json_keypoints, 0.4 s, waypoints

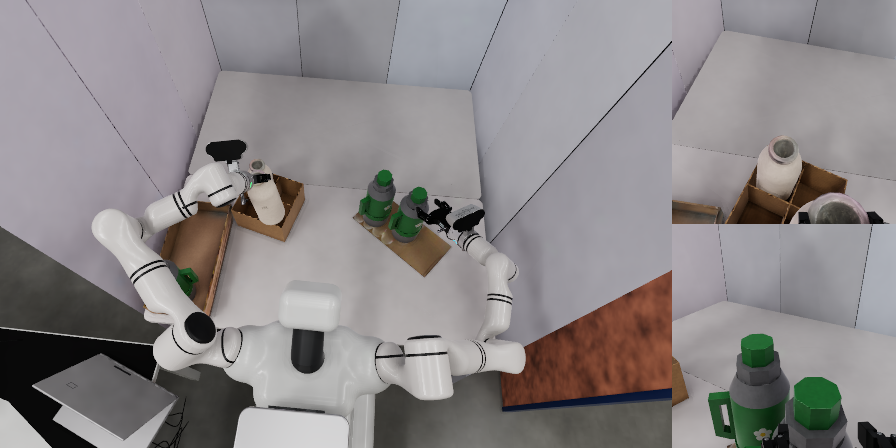R 511 -308 283, 76 46 -45, 52 -86 0, 62. L 501 220 375, 61 -1 -79, 13 -99 11, 52. Camera -128 -49 1354, 46 2 -89, 9 -100 2
{"right": {"points": [418.9, -363.6, 336.7, 489.6, -273.2, 282.8, 531.8, -343.4, 282.6]}, "left": {"points": [428.0, 221.9, 469.9, 505.7, 184.9, 378.9, 496.6, 255.7, 370.7]}}

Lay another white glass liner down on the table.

{"right": {"points": [418.8, -363.8, 336.7, 489.2, -272.8, 282.9, 532.0, -344.1, 282.6]}, "left": {"points": [361.1, 80.3, 447.5, 423.2, 72.2, 344.0, 408.1, 97.8, 337.4]}}
